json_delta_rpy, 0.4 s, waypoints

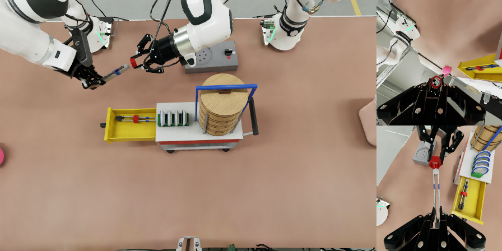R 407 -308 284, -14 34 -93, 93 36 -1, 16. L 354 -174 318, 8 -91 -41, 81 30 -51, 32. Camera 829 27 933, -35 -2 -94, 0 100 -2

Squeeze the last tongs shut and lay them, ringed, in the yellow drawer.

{"right": {"position": {"x": -7.3, "y": 7.2, "z": 0.0}, "rotation": {"roll": 0.6, "pitch": -0.2, "yaw": -1.0}, "grip": 0.00}, "left": {"position": {"x": 0.1, "y": 0.1, "z": -0.1}, "rotation": {"roll": 0.1, "pitch": 0.1, "yaw": 0.0}, "grip": 0.00}}
